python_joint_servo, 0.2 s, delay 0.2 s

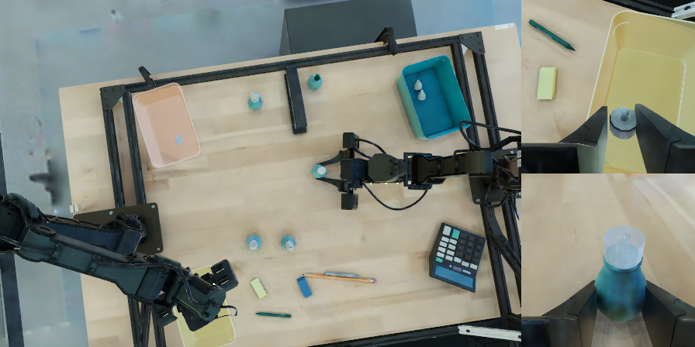R joints -8 116 32 56 1 0, 77 -31 25, 17 87 -47, 98 -19 0, 28. L joints -32 59 35 -38 18 33, -177 287 112, -49 -19 -85, -34 94 -1, 19. Camera 34 131 1009, 6 -1 -100, -15 -99 0
right.servo_j([-0.148, 2.023, 0.564, 0.984, 0.012, -0.001])
right.gripper.move(0.028)
left.servo_j([-0.559, 1.037, 0.614, -0.670, 0.308, 0.580])
left.gripper.move(0.019)

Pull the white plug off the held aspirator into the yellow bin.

right.gripper.move(0.015)
left.servo_j([-0.786, 1.253, 0.619, -0.572, 0.182, 0.493])
left.gripper.move(0.006)
